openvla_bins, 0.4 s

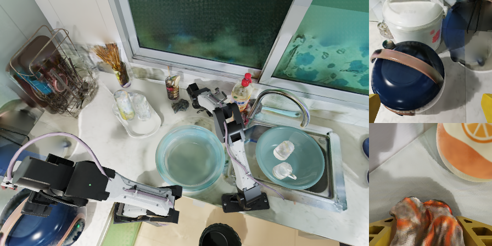R 179 -86 1143, 63 5 77, 49 75 -45, 46. L -393 169 572, -79 20 58, 13 -87 48, 94. Camera 972, -1 -49 -87

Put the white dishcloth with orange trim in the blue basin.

128 121 118 129 127 128 2 128 128 128 128 128 128 255
